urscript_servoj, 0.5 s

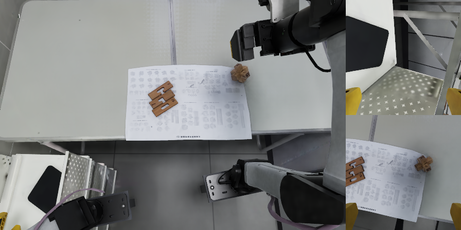R joints -12 76 97 -85 -7 -11, 270 -256 301, 46 3 -89, 2 -100 -2, 94. L joints 112 140 75 -73 44 57, 18 483 -45, 84 -24 -49, 47 -12 87, 84. Camera 5 1 696, 33 -9 -94, -19 -98 2
servoj([-0.2013, 1.3290, 1.7002, -1.4780, -0.1175, -0.1889]) # right
rq_move(0) # right
servoj([1.9493, 2.4452, 1.3136, -1.2743, 0.7654, 1.0005]) # left
rq_move(26) # left

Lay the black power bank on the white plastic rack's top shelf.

servoj([1.9645, 2.3958, 1.2879, -1.2940, 0.7414, 1.0130]) # left
rq_move(27) # left
